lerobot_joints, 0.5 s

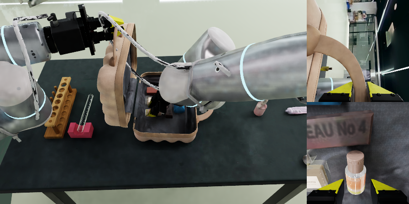R joints 43 -63 -23 96 20 60 108, 624 48 41, 1 50 -87, -100 5 1, 33. L joints 58 -50 -71 122 13 75 -12, 649 123 376, 35 -94 -2, -2 -3 100, 14. Camera 99 20 699, 65 2 -76, 0 -100 -3
{"right_j1.pos": 43.4, "right_j2.pos": -62.9, "right_j3.pos": -22.7, "right_j4.pos": 95.8, "right_j5.pos": 19.8, "right_j6.pos": 60.3, "right_j7.pos": 107.9, "right_grip.pos": 38, "left_j1.pos": 58.1, "left_j2.pos": -50.0, "left_j3.pos": -70.7, "left_j4.pos": 121.5, "left_j5.pos": 12.9, "left_j6.pos": 75.2, "left_j7.pos": -11.9, "left_grip.pos": 16}

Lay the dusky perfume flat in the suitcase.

{"right_j1.pos": 55.8, "right_j2.pos": -56.5, "right_j3.pos": -35.4, "right_j4.pos": 93.8, "right_j5.pos": 5.8, "right_j6.pos": 34.5, "right_j7.pos": 120.0, "right_grip.pos": 68, "left_j1.pos": 58.1, "left_j2.pos": -50.0, "left_j3.pos": -70.7, "left_j4.pos": 121.5, "left_j5.pos": 12.9, "left_j6.pos": 75.2, "left_j7.pos": -11.9, "left_grip.pos": 0}
